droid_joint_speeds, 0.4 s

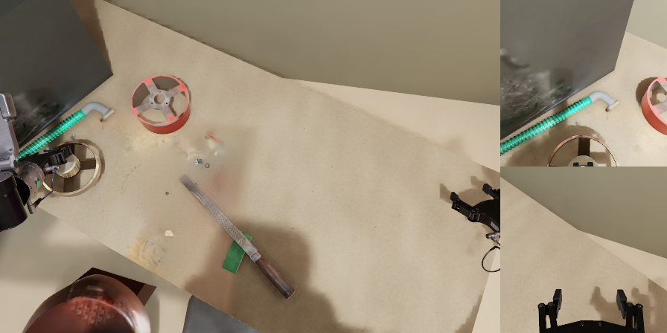R joints 0 29 33 -97 -7 41 66, 468 -426 134, 76 33 -56, 39 -92 -1, 71. L joints -54 99 71 -115 -117 22 40, 424 492 159, 62 24 -75, 35 -94 -1, 11. Camera 163 16 961, 34 5 -94, 14 -99 0

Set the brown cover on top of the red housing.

[0.00, 0.00, 0.00, 0.00, 0.00, 0.00, 0.00, 0.00, -0.24, -0.81, -0.25, 0.31, -0.19, 0.28, 0.72, 1.00]
